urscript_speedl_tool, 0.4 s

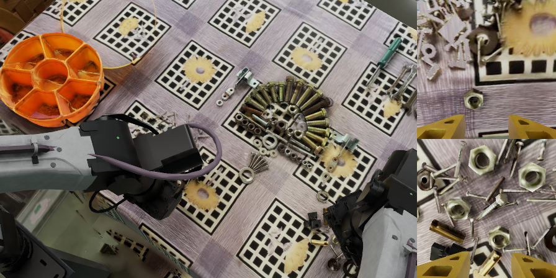R 235 703 105, 3 100 5, 40 3 -91, 27. L -89 695 169, 12 99 3, 79 -8 -60, 28. Camera 749, 0 93 37, 100 0 0

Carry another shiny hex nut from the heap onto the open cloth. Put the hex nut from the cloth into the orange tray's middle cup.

speedl(in_tool([0.001, 0.001, -0.001, -0.01, 0.01, 0.00]), a=5) # right
rq_move(183) # right
speedl(in_tool([-0.001, -0.003, 0.011, 0.03, -0.03, 0.00]), a=5) # left
rq_move(180) # left
